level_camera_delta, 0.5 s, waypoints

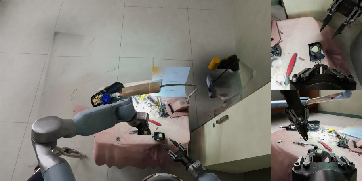R 183 1217 327, -55 35 76, 81 0 59, 42. L 88 1216 373, 46 88 -11, -23 0 -97, 7. Camera 1289, 1 88 47, 100 -1 0

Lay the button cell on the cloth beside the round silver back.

R480512526499500499499 L395502495500501500495
